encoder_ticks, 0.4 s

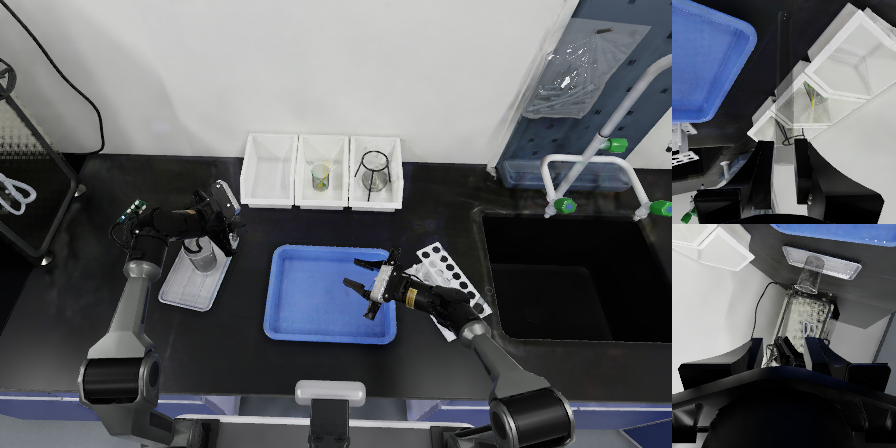R joints 14 84 -44 -77 -49 37, 319 -54 246, 45 85 -26, -88 37 -31, 36. L joints 3 93 -85 -35 56 78, 427 217 279, 56 -44 -70, 79 54 29, 15. Camera -88 -5 1052, 55 0 -83, 2 -100 2
2207,3009,1547,1175,1494,2473,36,2087,3104,1080,1645,2683,2933,15

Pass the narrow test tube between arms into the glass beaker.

2207,3011,1547,1175,1494,2473,36,2166,3125,1049,1695,2688,2900,0
